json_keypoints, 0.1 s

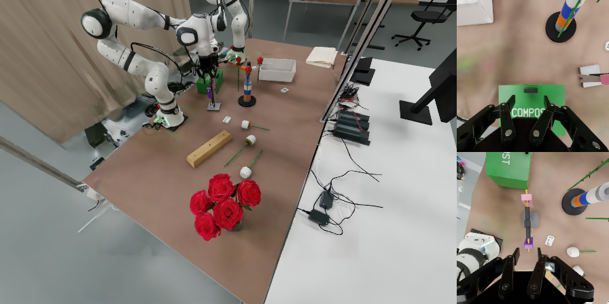R 207 -308 269, 2 -4 -100, 91 40 0, 47. L 55 9 182, 16 4 -99, 23 -97 0, 70. Camera 871 -1132 882, -33 50 -80, 86 50 -5
{"right": {"points": [204.7, -303.1, 389.1, 176.6, -321.7, 269.2, 237.9, -294.6, 269.4]}, "left": {"points": [35.4, 4.6, 299.9, 65.1, -34.5, 181.6, 44.0, 53.0, 181.5]}}

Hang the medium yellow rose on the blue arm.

{"right": {"points": [202.4, -304.7, 389.2, 175.4, -323.4, 269.1, 236.3, -296.6, 269.6]}, "left": {"points": [35.6, 4.8, 299.5, 67.0, -33.9, 181.4, 45.5, 53.7, 181.5]}}
